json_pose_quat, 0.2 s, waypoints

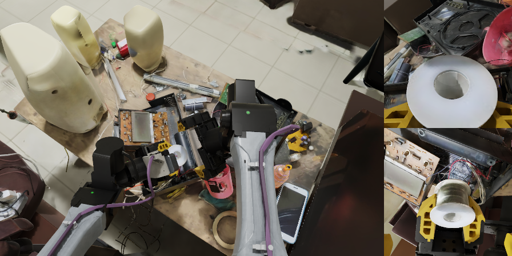R 335 103 187, -17 57 -81, -54 -74 -41, 93. L 310 149 123, 78 -45 -43, -60 -71 -36, 43. Camera 150 0 757, 37 20 -90, 48 -88 0
{"right": {"position": [0.335, 0.103, 0.187], "rotation": [0.265, -0.918, 0.248, 0.162], "gripper": 0.093}, "left": {"position": [0.310, 0.149, 0.123], "rotation": [0.029, 0.757, -0.378, 0.532], "gripper": 0.043}}

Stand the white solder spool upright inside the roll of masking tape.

{"right": {"position": [0.325, 0.117, 0.175], "rotation": [0.275, -0.901, 0.262, 0.209]}, "left": {"position": [0.314, 0.149, 0.134], "rotation": [0.019, 0.743, -0.388, 0.545], "gripper": 0.022}}
